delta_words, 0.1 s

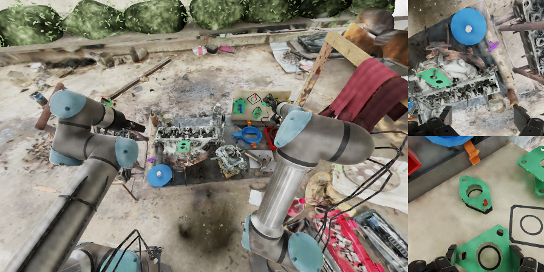R 393 722 846, -8 50 86, -81 -54 24, 73. L -301 548 500, 18 85 50, -94 0 34, 82. Camera 924, -1 77 63, 100 2 0

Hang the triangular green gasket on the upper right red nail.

R up 1 away 2 tipaway 0 close 40 L right 0 close 1
